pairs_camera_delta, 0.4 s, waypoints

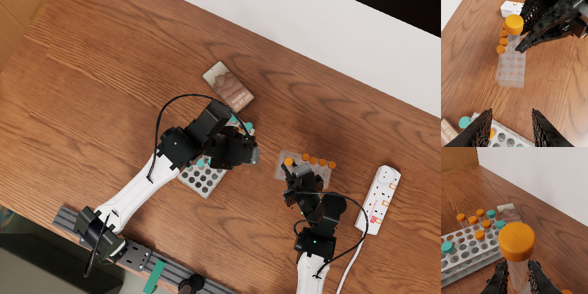R 173 47 1252, -40 -79 47, 90 -43 4, 15. L 67 17 1206, 73 19 66, -15 98 -12, 32. Camera 1470, 0 -18 -98

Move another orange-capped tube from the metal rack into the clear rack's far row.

R: position x=+40 y=-19 z=+66 rotation rx=-3.4 ry=+0.6 rz=+10.5 grip=-5 | L: position x=-73 y=-54 z=+90 rotation rx=-3.4 ry=-5.6 rz=-39.2 grip=-1
